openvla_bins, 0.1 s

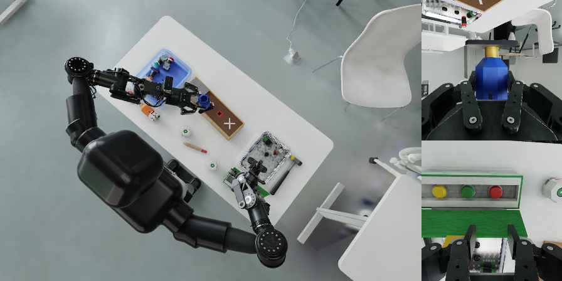R 139 174 1149, 5 9 99, -80 -59 9, 42. L -31 -165 1095, 94 14 32, 8 -98 18, 50. Camera 1316, 0 -18 -98

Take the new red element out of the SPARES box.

124 132 133 125 126 129 124 128 128 128 128 128 128 22
